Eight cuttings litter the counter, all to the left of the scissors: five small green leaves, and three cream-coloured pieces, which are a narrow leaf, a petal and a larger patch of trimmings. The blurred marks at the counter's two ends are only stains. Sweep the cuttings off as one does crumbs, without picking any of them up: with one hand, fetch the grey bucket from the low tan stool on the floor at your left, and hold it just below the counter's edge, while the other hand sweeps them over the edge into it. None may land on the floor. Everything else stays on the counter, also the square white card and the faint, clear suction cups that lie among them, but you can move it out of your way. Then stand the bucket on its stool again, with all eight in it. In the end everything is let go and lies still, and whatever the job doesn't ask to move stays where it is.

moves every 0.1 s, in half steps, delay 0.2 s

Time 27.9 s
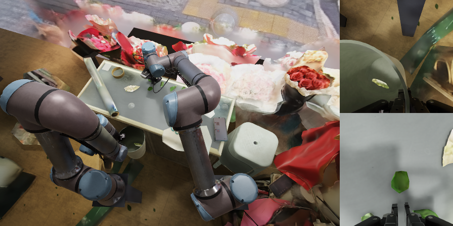C563 R470759444500600500416500555012 L416782346507600501401507484005

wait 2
R493500492
R487500483
R478500473500498500500
R470498464500494500500
R464494458500488500500
R461492452500482500500
R455492442500474500500
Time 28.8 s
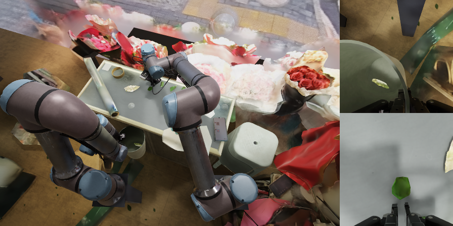C563 R468760441500600500416500554012 L416782346507600501401507484005

R452492432500470500500
R448492419502466501500
R446492406502464501500
R448492395502464501500
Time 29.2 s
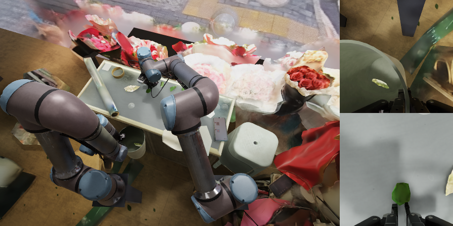C563 R463760434500600499411500546012 L416782346507600501401507484005

R447492388502466501500
R451494381500470500500
R454494376500474500500
R458494374500480500500
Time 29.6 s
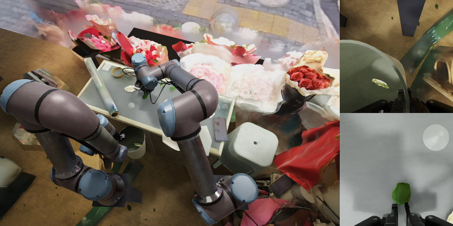C563 R457760420500600500405500531012 L416782346507600501401507484005

R462494371502484501500
R466492369502490501500
R467492367502494501500
R469492366502500501500
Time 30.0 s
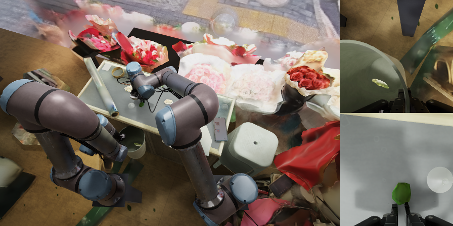C563 R452760407500600499403500523012 L416782346507600501401507484005

R469494366500506500500
R470494369500512500500
R471494372500516500500
R470494381502516501500
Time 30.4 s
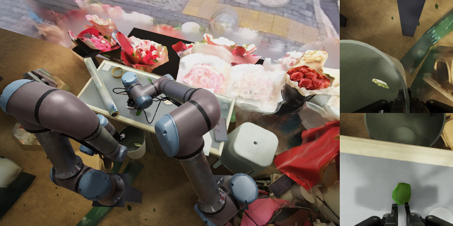C563 R449760391500600500403500523012 L416782346507600501401507484005

R470494390502516501500
R471494399502512501500
R471494407502508501500
R474494425
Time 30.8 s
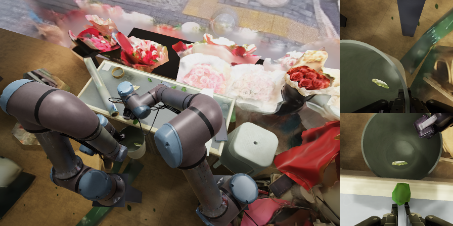C563 R445760376500600500404500529012 L416782346507600501401507484005

R478494439
R485494459
R489494475
R494494487
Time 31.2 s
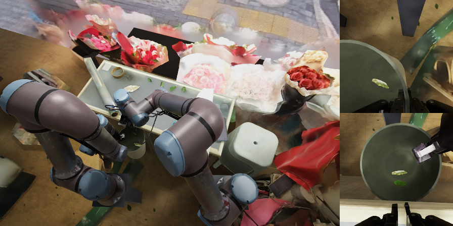C563 R443760367500600500405500531012 L416782346507600501401507484005

R497494494
R497494498
R498494499
R497494501
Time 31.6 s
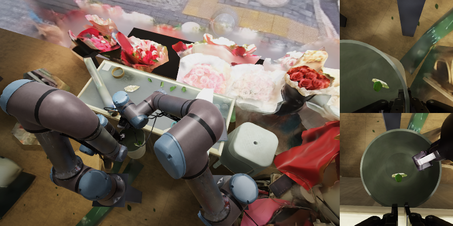C563 R442760364500600500405500531012 L416782346507600501401507484005

R497494501
R500496500
R500498500
hold
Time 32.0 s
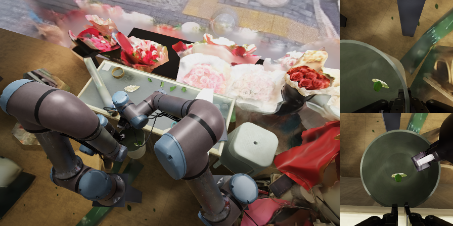C563 R442759364500600500405500531012 L416782346507600501401507484005

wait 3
R501492503
R501484505
R506464525
R510446543500502500500
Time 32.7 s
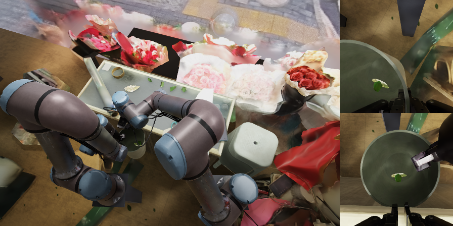C563 R442759364500600500405500531012 L416782346507600501401507484005

R522450585500506500500
R532460623500508500500
R542474661500512500500
R551488690500512500500
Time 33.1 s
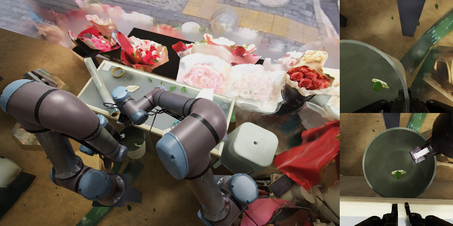C563 R443754369500600500405500532012 L416782346507600501401507484005

R557498707498514499500
R561502716500514500500
R563504722500516500500
R562504724500516500500
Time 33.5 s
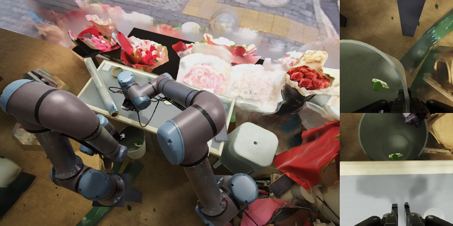C563 R448751390500600500407500537012 L416782346507600501401507484005

R563504725500516500500
R563504725498516499500
R563506722498514499500
R562506719498514499500
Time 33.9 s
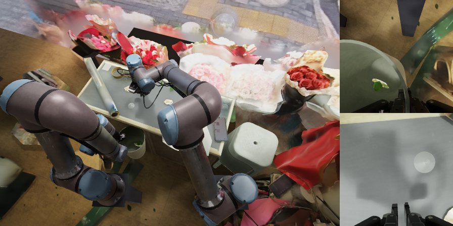C563 R455751417500600500410500543012 L416782346507600501401507484005

R559510701500512500500
R554512685500512500500
R544530646500510500500
R534548612500508500500
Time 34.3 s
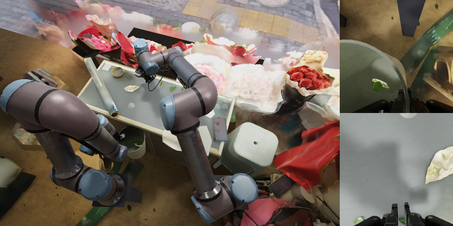C563 R462751444500600500412500548012 L416782346507600501401507484005

R522552573
R516552544
R509540524
R506528513
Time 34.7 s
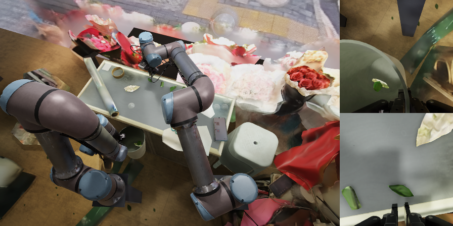C563 R466755458500600500414500552012 L416782346507600501401507484005

R503518506
R502512504
R501508503
R502506501
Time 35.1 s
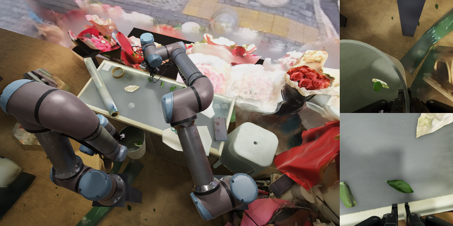C563 R467758460500600500415500552012 L416782346507600501401507484005

R502506501
hold
hold
hold
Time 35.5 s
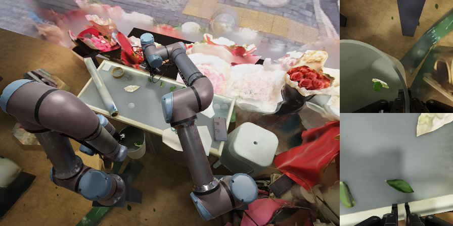C563 R467759461500600500415500552012 L416782346507600501401507484005

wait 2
R493500492
R487500483
R477498472500496500500
R470496464500492500500
R465490456502484501500
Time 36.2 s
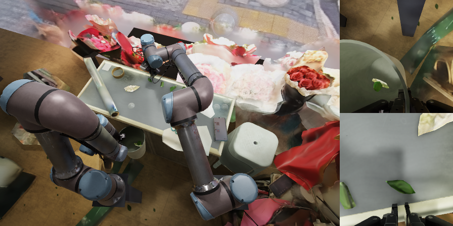C563 R467760460500600500415500552012 L416782346507600501401507484005

R462490450500476500500
R457490435500466500500
R451490421500458500500
R447492400502454501500
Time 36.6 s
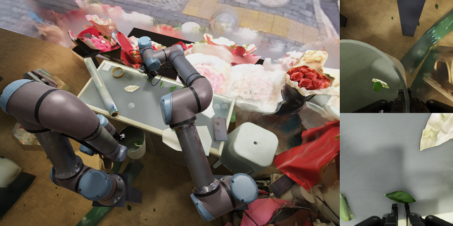C563 R463760455500600499412501547012 L416782346507600501401507484005

R447492381502450501500
R450492364502452501500
R454490353502456501500
R462490343502462501500
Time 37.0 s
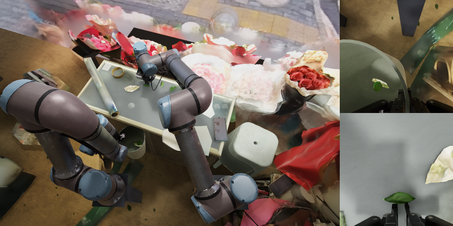C563 R458760444500600499405501530012 L416782346507600501401507484005

R466490336502470501500
R473492332500480500500
R475492328500488500500
R478492327500498500500
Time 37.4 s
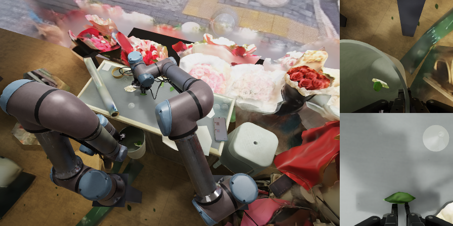C563 R453760425500600500401500514012 L416782346507600501401507484005

R481494327502506501500
R482494329502516501500
R481494331502524501500
R477494338502534501500
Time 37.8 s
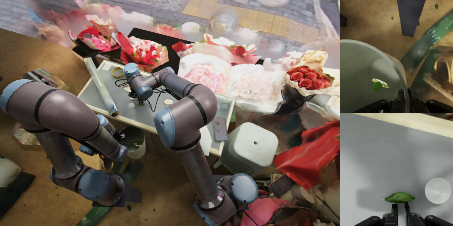C563 R450760404500600499401500512012 L416782346507600501401507484005

R474494343500540500500
R471492360500542500500
R471492374500542500500
R469492391502532501500
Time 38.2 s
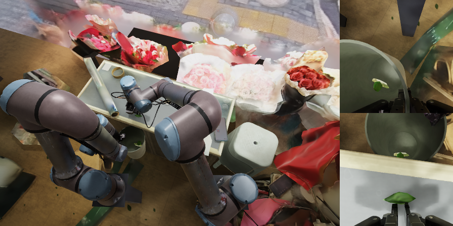C563 R448760385500600500403500524012 L416782346507600501401507484005

R467494402501522503500
R469494422501512503500
R474494438501506503500
R479482460
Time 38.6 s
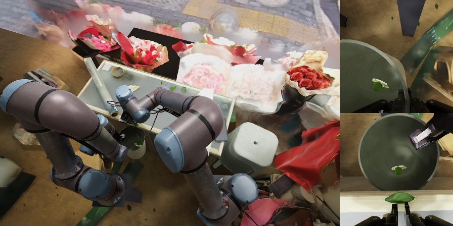C563 R444760371500600500407501538012 L416782346507600501401507484005

R484470479500500500500
R483452513503488499500 L510500494
R480438542504478498500 L520500489
R470444591508458498500 L552500475
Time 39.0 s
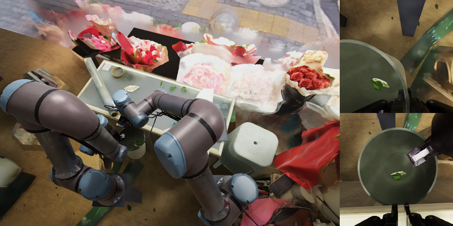C563 R442759365500600500408500539012 L416782346507600501401507484005

R461456630510442499500 L579502463
R452474665513428498507 L599500458
R447486687513418498507 L609502457
R442492698514412499509 L592500466
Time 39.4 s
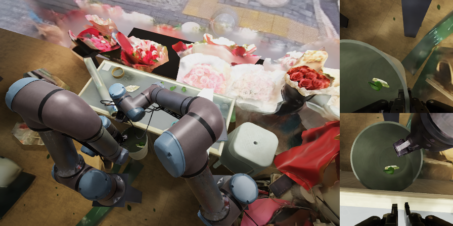C563 R439753374501600502403500525012 L422782344507600501401507484005

R441494704515408502509 L576500473
R440496706515406502508 L550500483
R439496708516406505505 L529500489
R440498706515406506506 L515500495
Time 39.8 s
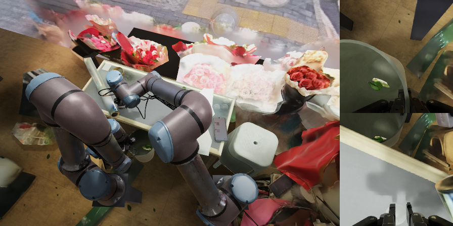C563 R432752397499600508401500489019 L433782340507600501401507484005

R440498706515406506506 L506500497
R445498693514410508506
R450500681512416507505
R459520645509432508500
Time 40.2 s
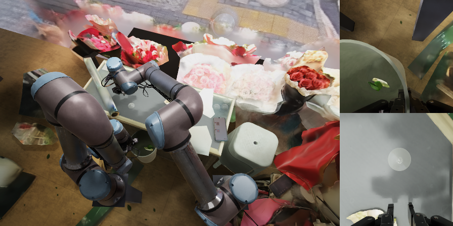C563 R424751422493599512413499452024 L436782339507600501401507484005

R468542614506446506500
R479550576504464505500
R487550546503478502500
R492536525502488501500
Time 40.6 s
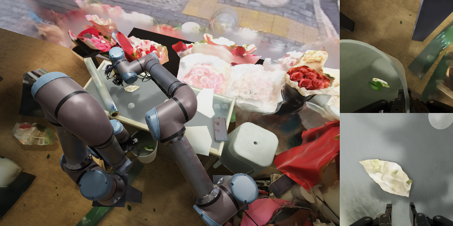C563 R419754441486598513431500428029 L436782339507600501401507484005

R495522513502494501500
R496510507
R498504503
hold
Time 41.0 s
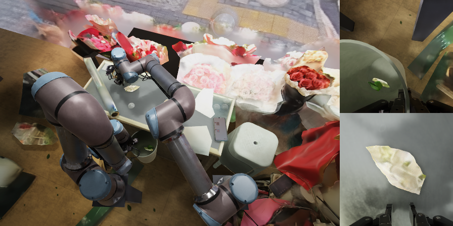C563 R418759445484598513436500423029 L436782339507600501401507484005

hold
hold
hold
R511500502
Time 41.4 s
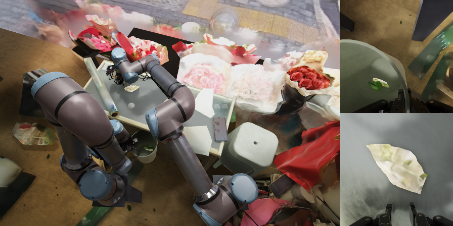C563 R418759445484598513437500423029 L436782339507600501401507484005

R520500505498504499500
R535500504
R546494504498506499500
R555492497498512499500
R557492489499516497500
R561492478499522497500
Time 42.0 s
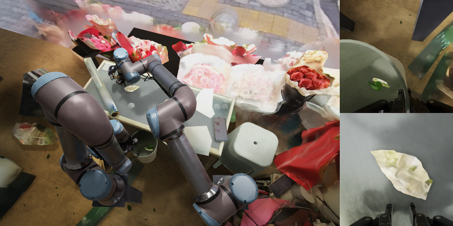C563 R422760446485598512436499423029 L436782339507600501401507484005

R566492467499526497500
R572492452498532496500
R579492440498534496500
R585492427496538495500
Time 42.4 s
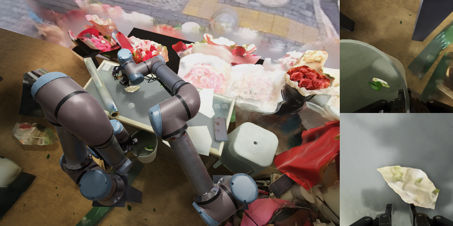C563 R429760443487598513430500429029 L436782339507600501401507484005

R588494417496538495500
R586494409495540497500
R584494403495540497500
R580494399495540497500
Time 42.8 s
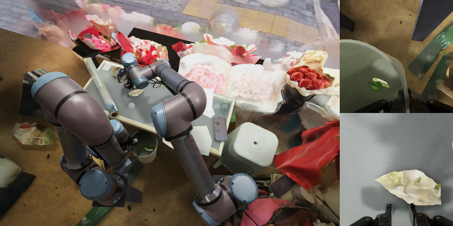C563 R439760435490599513420500440029 L436782339507600501401507484005

R577494397495540497500
R571494394495540497500
R568494392495540497500
R563494388495542497500
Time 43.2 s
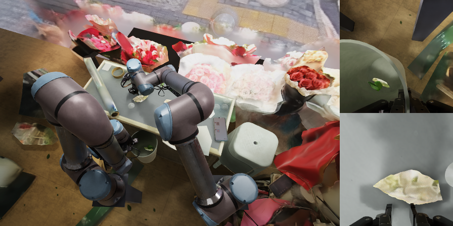C563 R448760423494599511411500454029 L436782339507600501401507484005

R559494386495542497500
R553494385494544499500
R549494385494544499500
R542494385494546499500
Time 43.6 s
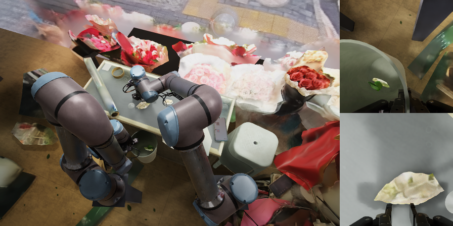C563 R456760410497599510404500470029 L436782339507600501401507484005

R537494385494548499500
R531496384494552499500
R525496385494554499500
R520496387496556500500
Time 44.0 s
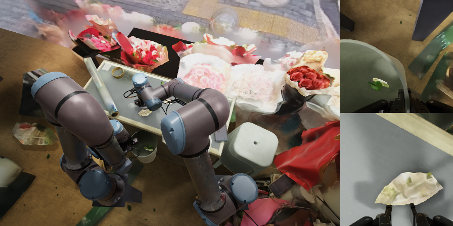C563 R462760394499600507400500492029 L436782339507600501401507484005

R517494387496558500500
R509496389495556501500
R504494394495556501500
R492496395495542501500
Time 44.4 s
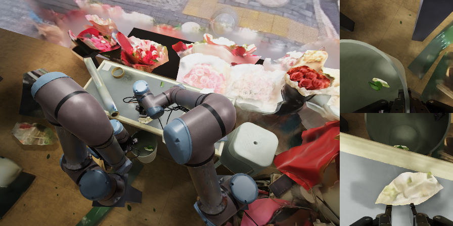C563 R464760382501600504401500512029 L436782339507600501401507484005

R481494398495528501500
R474496402496516502500
R471496407496508502500
R474496422
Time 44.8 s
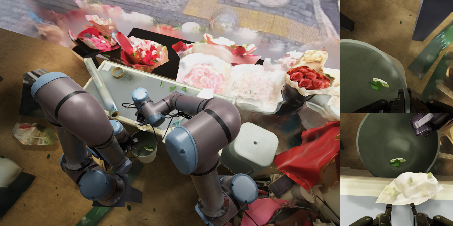C563 R464760369501600502405500531029 L436782339507600501401507484005

R477496436
R485496459
R490496473
R494496487
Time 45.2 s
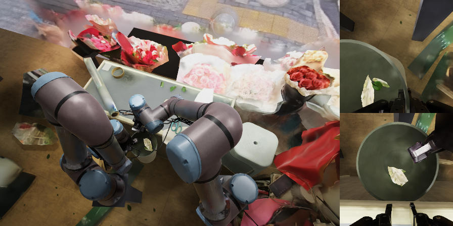C563 R461760360500600500406500533029 L436782339507600501401507484005

R497494494
R498494496
R498494499
R498496499
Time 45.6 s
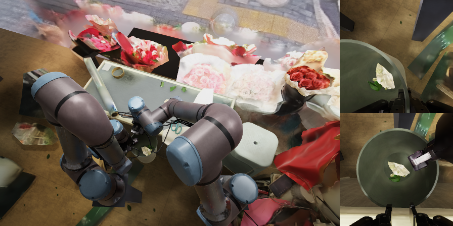C563 R460760357500600500406500533029 L436782339507600501401507484005

hold
hold
hold
hold
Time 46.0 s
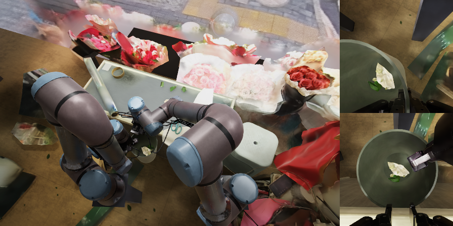C563 R460760357500600500406500533029 L436782339507600501401507484005

R501490503
R502480504
R513460521
R524442537500502500500
R549448575500506500500
R572460607500508500500
R594474641500512500493
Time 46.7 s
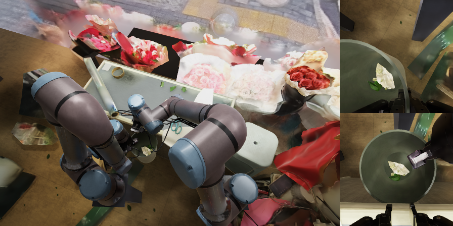C563 R461756359500600500406500533029 L436782339507600501401507484005

R612486665500514500493
R624492681500516500490
R630500690498516499490
R634502692498516499491
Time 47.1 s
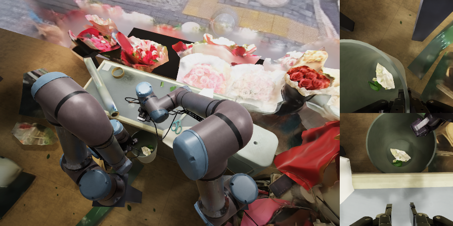C563 R471751374500600500407500538027 L436782339507600501401507484005

R634502692498516499494
R624506677500514500493
R616510663500514500495
R592530628500510500500
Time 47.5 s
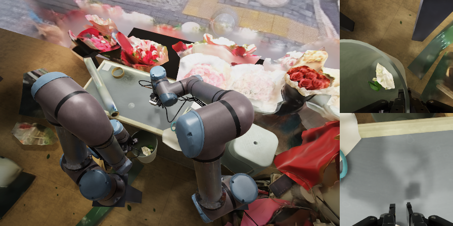C563 R486751397500600500410500544018 L436782339507600501401507484005

R571550600500508500500
R548554565
R530552540
R516538523
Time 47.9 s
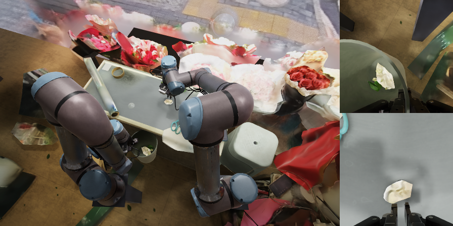C563 R498754413500600500412500548013 L436782339507600501401507484005

R509526512
R505516507
R502510504
R502506504
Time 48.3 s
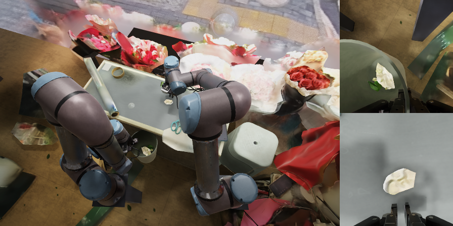C563 R501758417500600500413500549013 L436782339507600501401507484005

R501506503
R502504501
hold
hold
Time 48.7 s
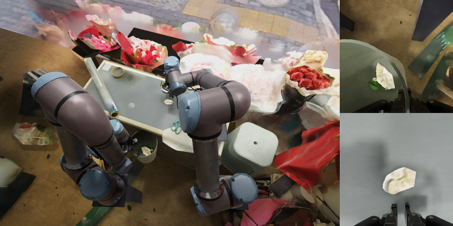C563 R501759417500600500413500549013 L436782339507600501401507484005

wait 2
R496500491
R490500482
R483500469500502500500
R476498458500506500500
R471496446500510500500
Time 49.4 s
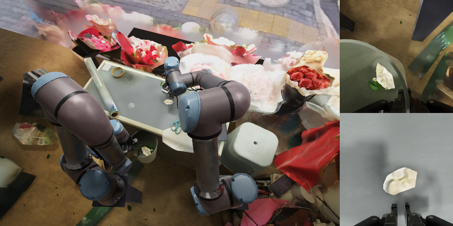C563 R501760417500600500413500549013 L436782339507600501401507484005

R466496439500514500500
R457496424500516500500
R448496414500518500500
R439496402500518500500
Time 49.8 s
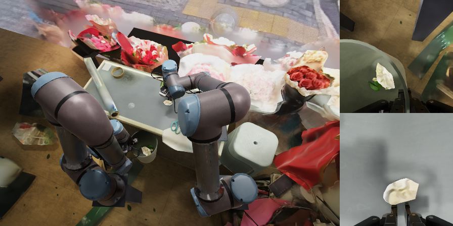C563 R498760411500600500415500552013 L436782339507600501401507484005

R432496395502516501500
R425496391502512501500
R421496389502508501500
R417496389500502500500
